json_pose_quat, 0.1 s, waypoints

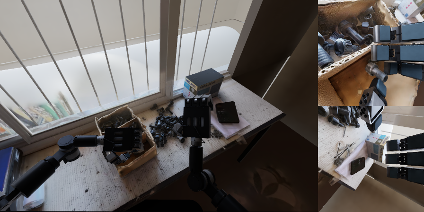R 530 -168 239, 54 -40 -74, -45 60 -66, 41, tips -113 -63 133, -108 -111 133, -83 -129 132, -61 -149 125. L 412 136 73, 24 3 -97, 65 -75 14, 0, tips -113 75 122, -97 96 114, -54 88 103, -33 107 96. Base. Camera 40 1 779, 71 0 -70, 0 -100 0
{"right": {"position": [0.530, -0.168, 0.239], "rotation": [0.197, -0.329, 0.871, -0.305], "gripper": 0.041, "thumb": [-0.113, -0.063, 0.133], "index": [-0.108, -0.111, 0.133], "middle": [-0.083, -0.129, 0.132], "ring": [-0.061, -0.149, 0.125]}, "left": {"position": [0.412, 0.136, 0.073], "rotation": [0.031, 0.927, 0.355, 0.118], "gripper": 0.000, "thumb": [-0.113, 0.075, 0.122], "index": [-0.097, 0.096, 0.114], "middle": [-0.054, 0.088, 0.103], "ring": [-0.033, 0.107, 0.096]}, "base": [0.000, 0.000, 0.000]}

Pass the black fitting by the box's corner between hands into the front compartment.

{"right": {"position": [0.529, -0.169, 0.238], "rotation": [0.195, -0.330, 0.871, -0.306], "gripper": 0.040, "middle": [-0.083, -0.128, 0.132], "ring": [-0.061, -0.148, 0.125]}, "left": {"position": [0.411, 0.136, 0.071], "rotation": [0.032, 0.927, 0.355, 0.119], "thumb": [-0.114, 0.076, 0.122], "index": [-0.098, 0.097, 0.115], "middle": [-0.055, 0.089, 0.103], "ring": [-0.034, 0.108, 0.096]}}
